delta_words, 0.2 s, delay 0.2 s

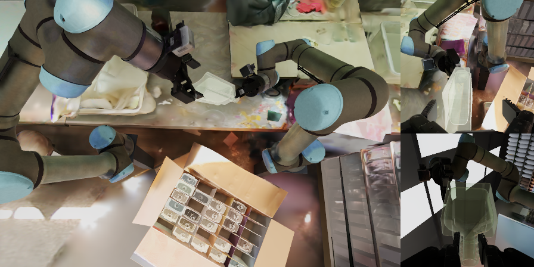R 115 609 326, -67 -49 -56, -59 80 0, 27. L -5 461 290, 56 82 11, 12 5 -99, 88. Camera 1063, 0 96 30, 100 0 0

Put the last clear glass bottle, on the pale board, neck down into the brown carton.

R left 9 up 16 near 12 tipnear 1 ccw 4 tipleft 13 close 27 L right 0 tipaway 0
